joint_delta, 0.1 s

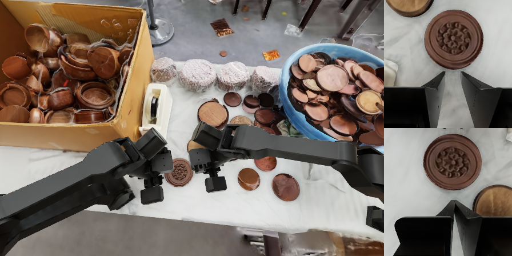R joints 7 143 120 -45 -12 -27, 111 158 17, -11 40 -91, 97 25 0, 0. L joints 3 40 17 -51 9 29, 77 288 23, 9 -31 -95, -96 -26 -1, 24. Camera -60 178 657, 44 3 -90, 9 -100 1

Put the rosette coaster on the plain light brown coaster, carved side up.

R501505496509501503500 L497526495519498492501
